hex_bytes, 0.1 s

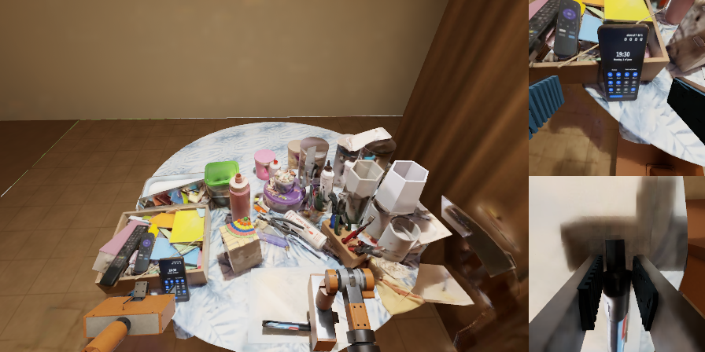R 139 814 239, 1 100 0, -3 0 -100, 22. L -299 682 282, -3 70 71, 100 0 5, 88. Base. Camera 852, -1 68 73, 100 1 0

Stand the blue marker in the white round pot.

8C573B7AC8B581A797FFF800800800800800800000800800800
